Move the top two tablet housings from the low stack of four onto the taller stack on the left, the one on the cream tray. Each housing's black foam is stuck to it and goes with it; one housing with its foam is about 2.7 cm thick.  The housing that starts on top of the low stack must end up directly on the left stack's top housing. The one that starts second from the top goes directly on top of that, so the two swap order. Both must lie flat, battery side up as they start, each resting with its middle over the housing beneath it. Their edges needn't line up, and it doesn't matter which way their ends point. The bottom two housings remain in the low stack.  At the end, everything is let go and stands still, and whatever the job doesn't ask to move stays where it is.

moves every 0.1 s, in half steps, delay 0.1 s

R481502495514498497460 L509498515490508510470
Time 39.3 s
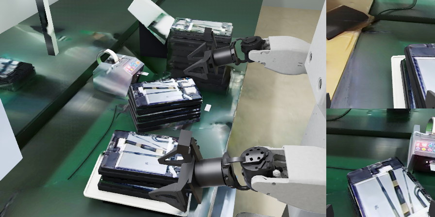C538 R521633483408536516518500598089e676624450 L498634363409536519520499598089e655624337

R463506487526496495460 L517500527481514518470
R447506479531494494460 L525504536477518521482
R444500486535494493460 L530512531475518519500
R449502491533496494461 L528510531475518521500
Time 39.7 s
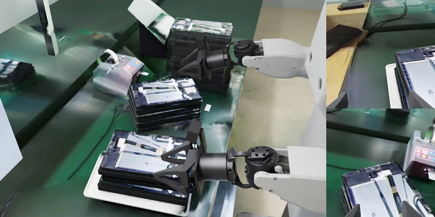C538 R514635480409536521516483597031e671626453 L500632369406525524529514595057e657622331

R454502492529496494477 L526508532475518521500
R456506492531494490500 L524508530475516521500
R456506492530494488500 L524506530477516521500
R453502497532494488500 L524506532477518521500
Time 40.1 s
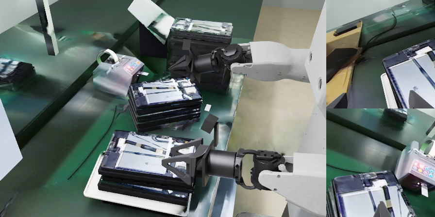C538 R506637478411537527511461591000e662629461 L505632377407515533536535586058e658619321

R451502501532492488500 L524506532475518521500
R454504503528490485500 L524506532476518523500
R457504508525492483500 L522504532478518523500
R458504512525490479500e439500552 L522506532475518521500
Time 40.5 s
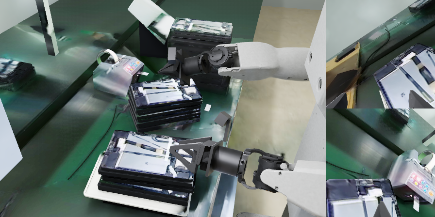C538 R497638477414541530502443582000e651630471 L510631385410506543539555574058e656618314

R458504514522488476500e435496555 L520504533476516523500
R461504520516490475500 L520502533478516523500
R462502524511490471500 L518500533478518523500
R466502533507490470500 L518498533476518523500
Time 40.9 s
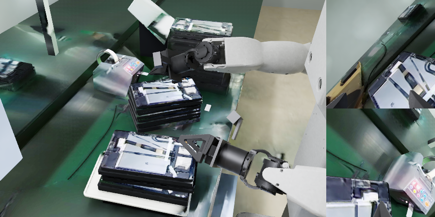C538 R490641479421553529484435575000e639630481 L515632393416500554537572558058e653616307

R468496537505490471500e440504485 L518500533476518523500
R475500529499494472500 L518500533478518523500
R480514504490490467500 L517498534478518524500
R480510512488492468500 L517498534478516524500
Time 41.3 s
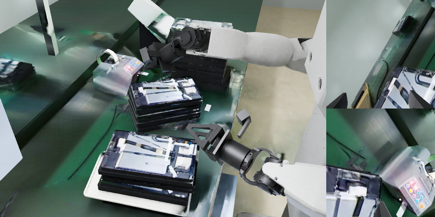C538 R486641486430566527468437571000e629629484 L520632399423497564532585542058e649616302

R477496531491494471500e432490509 L517498535478516523500
R478494535491496475500 L519498535476518523500
R484502521489496474500 L517498534476518523500
R489506516487494474500e446484518 L514498530480516522500
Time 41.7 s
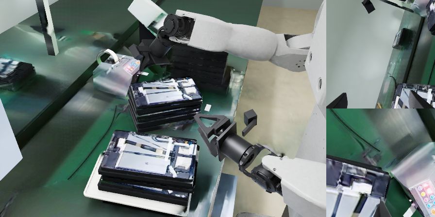C538 R482644489448584515450456575000e615627485 L525632408434496575519596522058e643615297

R489500527490498479500 L511496526483514519500
R490500520491500485500 L508498521487510515500
R495500507496498491500e476500480 L502500510491506508500
R500502508496498491500e479506465 L501500508493504505500
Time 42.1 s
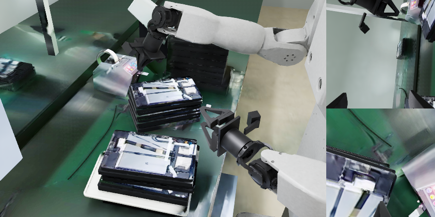C538 R481644492459591508445468577000e607624489 L528631413441497580509599510058e638615295

R498506498492498491500 L504500511493506507500
R499514484490496488500 L507500513491506508500
R496504503494498491500e475500476 L504498511491506508500
R496498511496500491500e472500469 L504498511491506508500
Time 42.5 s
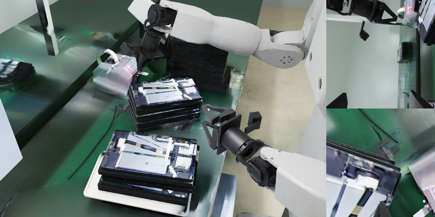C538 R481646493466594504442475578000e603624485 L529631415444499583505600505058e635615294

R494500501495500493500 L502500510493504507500
R497506482493496495500 L499498506497502505500
R499502494
hold
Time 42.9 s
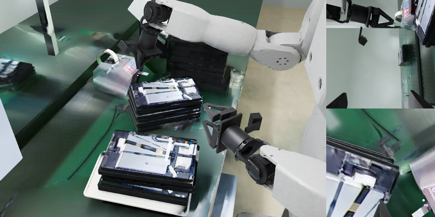C538 R480645495470595501441480578000e599624482 L530632417447500585500600500058e633615293

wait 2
Le498500500
L499498504e496502503
L498498513502500500500e491504504
L499496518506500499500e487506507
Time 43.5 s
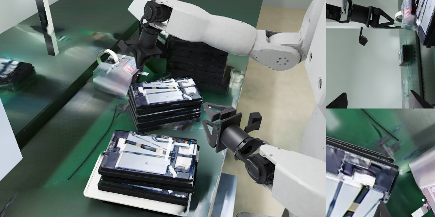C538 R480645495470595501441480578000e599624482 L530632418447500585500600500058e633616293

L496492523506498499500e481508508
L495492525508498499500e478510510
L496492531508500499500e474512511
L495492536508498499500e470512514
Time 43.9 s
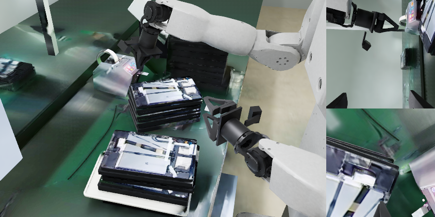C538 R480645495470595501441480578000e599624482 L531630423447497585501600504058e629617295

L496490542510498498500e464514515
L496486545512500498500e461514518
L494488544510500498500e459514518
L494488546510498498500e455514519
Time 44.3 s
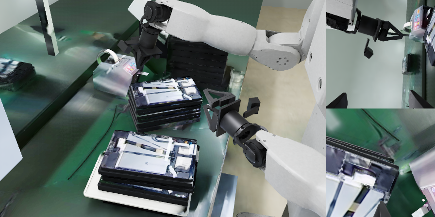C538 R480645495470595501441480578000e599624482 L531629432447493585504599510058e622620297

L499490549508498499500e453512519
L501492551508500499500e451512519
L499492549508500499500e447510520
L501494549506500499500e445510521
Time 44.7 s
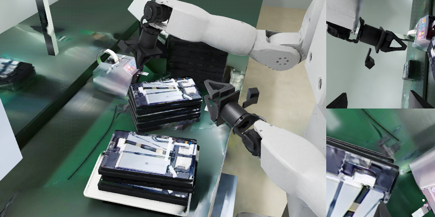C538 R480645495470595501441480578000e599624482 L533628441447490584506599515058e614622300

L503496548506500499500e443508521
L505498546e443506521
L505502546502500498500e441504521
L506504542e441502519
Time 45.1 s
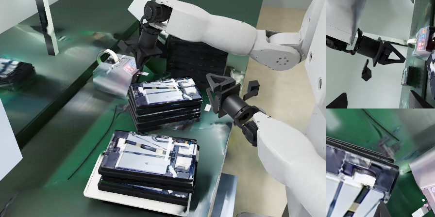C538 R480645495470595501441480578000e599624482 L536629451447489584508598518058e603623304

L507504539e439500520
L507510537498500502500e439498520
L506512533e439496520
L503514528496500501500e440494517
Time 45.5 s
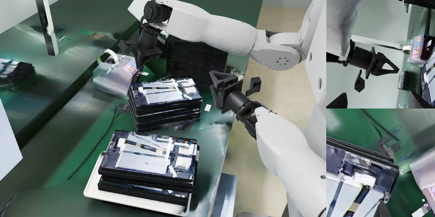C538 R480645495470595501441480578000e599624482 L539631459448490585509598517058e592623307

L503516526494498503500e442492517
L502518522494498503500e444490517
L503518518494500503500e446488516
L500520512493500505500e448486514
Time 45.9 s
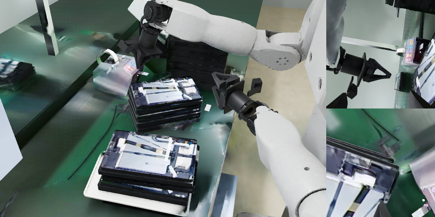C538 R480645495470595501441480578000e599624482 L542636463448493585509599513058e581621310

L496520509493498505500e450486514
L495522507493498505500e454486513
L497520507493498505500e458486512
L496520503493498505500e459486512
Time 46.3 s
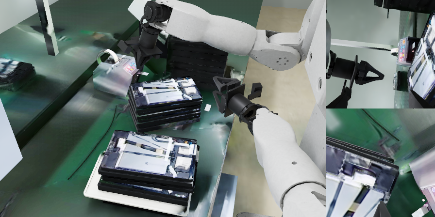C538 R480645495470595501441480578000e599624482 L544641465448497585506600508058e572618312

L494518501493500505500e463486509
L492516500493500507500e467486508
L489514498495498505500e473488507
L491512498495498505500e477490506
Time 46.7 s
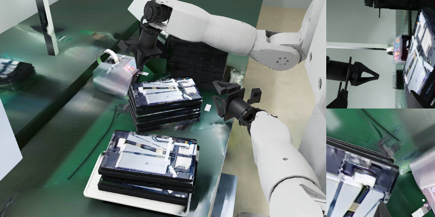C538 R480645495470595501441480578000e599624482 L543645465448499585502600502058e566616314

L496510499e483492505
L496506499e487494505
L496504501498498500500e493498503
Le496500503
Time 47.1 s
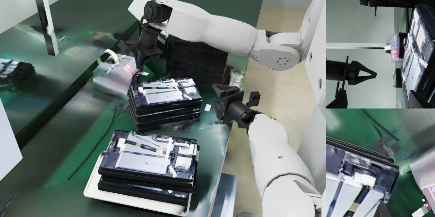C538 R480645495470595501441480578000e599624482 L543647464447500585501600500058e562614315

hold
hold
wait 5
R480520494498500490500 L502516512
R461542487499500482500 L506530523500498500500
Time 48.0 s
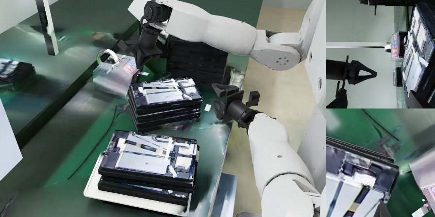C538 R480646495471596501441481578000e598624481 L542648464447500585500600500058e563615316

R446546484498500480500e420476464 L510538533e553538533
R444538482497500482500e416474453 L517538534502498500500e565544532
R444544474494498481500 L524550532502496498500
R448548473494498481500 L528554529
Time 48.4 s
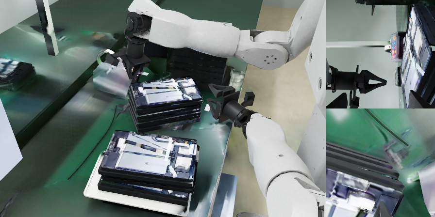C538 R472656493485599499439491578000e586620477 L541653470445499583498600500058e568620322

R467552486498500488500 L522548539500498498500
R480554494 L514548544500496500500e553532555
R508554499e499508462 L513546548e556532559
R526556499e516516464 L519542545501496496500
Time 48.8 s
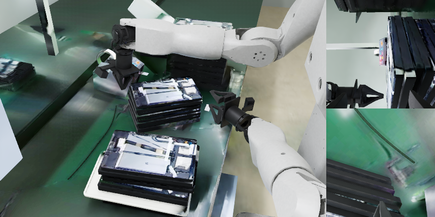C538 R466666491491600498438496578000e577616472 L543663477442499582498600499058e575625331

R540540497 L527542546
R550524497 L512532544502498498500
R558518507 L505516528
R565526512 L504504511
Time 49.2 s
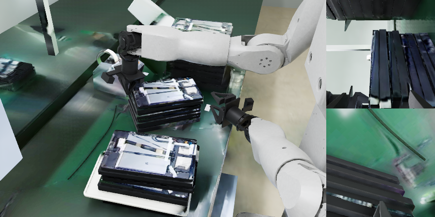C538 R470670491490599498437495578000e581619469 L546670485442501581499600499058e581628340

R569526522e551526490
R574524525501502494500e553526488 L501502494
R572522517501502494500 L501502496
R571516511499500494500
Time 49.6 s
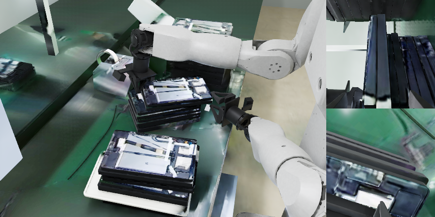C538 R480670494489599498438495578000e590623468 L547671486441501581500600499058e582629342

R540496507 Le513504502
R509482504502500498500 Le514504501
R491476504e487496484 L504500501
R484470499501500504500e484496479 L506502501
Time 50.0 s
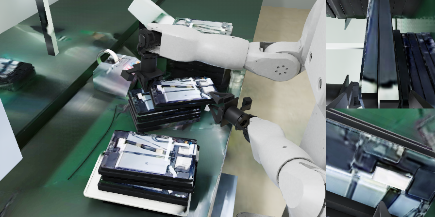C538 R486670495492600497437497578000e595625468 L546670486441500581499600500058e584629342

R478466492500502508500
R481470485499500506500
R486478492501500504500
R487482498
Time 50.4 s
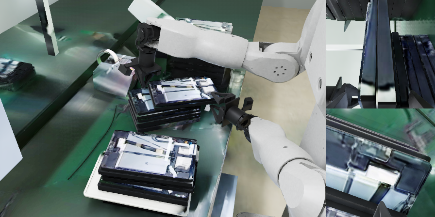C538 R484665494489599498438495578000e593625466 L546670486441500581500600500058e584629342

R487482498501500504500e490498479
R489480498e490498478
R488482490499500504500
R488484490
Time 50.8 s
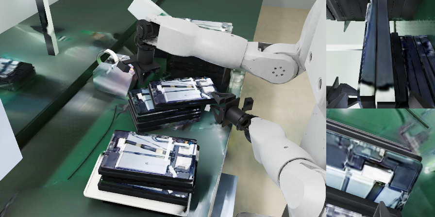C538 R482662495487599498438493578000e592624464 L547671486441500581500600500058e584629342

R491488496
R495492497
R498496498
hold
